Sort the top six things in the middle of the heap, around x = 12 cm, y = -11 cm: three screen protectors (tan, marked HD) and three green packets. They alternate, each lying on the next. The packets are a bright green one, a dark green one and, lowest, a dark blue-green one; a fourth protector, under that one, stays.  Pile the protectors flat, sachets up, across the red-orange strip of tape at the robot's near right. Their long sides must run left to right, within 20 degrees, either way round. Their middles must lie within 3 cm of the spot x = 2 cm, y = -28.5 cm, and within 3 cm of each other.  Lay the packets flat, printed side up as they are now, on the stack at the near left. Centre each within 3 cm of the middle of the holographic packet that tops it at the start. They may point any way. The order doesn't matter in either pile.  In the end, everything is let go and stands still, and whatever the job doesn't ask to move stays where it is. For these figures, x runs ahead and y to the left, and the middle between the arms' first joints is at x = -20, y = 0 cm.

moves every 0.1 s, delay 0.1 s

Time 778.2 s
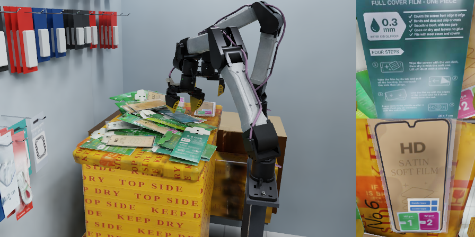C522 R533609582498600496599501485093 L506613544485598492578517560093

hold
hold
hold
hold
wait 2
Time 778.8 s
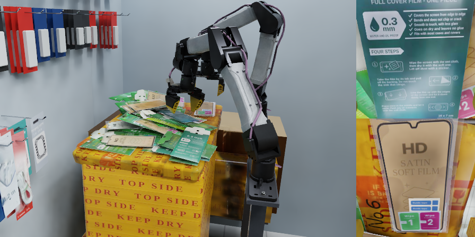C522 R532609583498600496599501486093 L506613544485598492578517560093

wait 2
L500503500
L501506499499499500500
L500506500
L500507501499499500500
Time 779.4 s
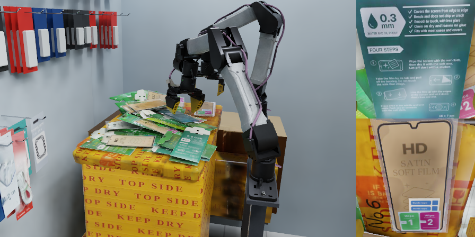C522 R532609583498600496599501486093 L507615543485598491578517560093

L499507501499500500500
L499506501
L499506501499500500500
L499506501
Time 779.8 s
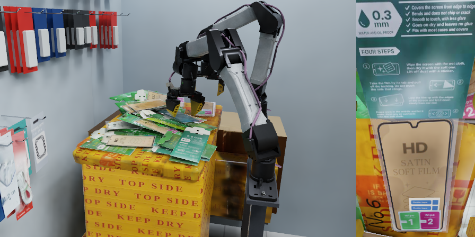C522 R532609583498600496599501486093 L507617543486598488578518560093

L499506502
L499506502499500500500
L499506503
L499506503
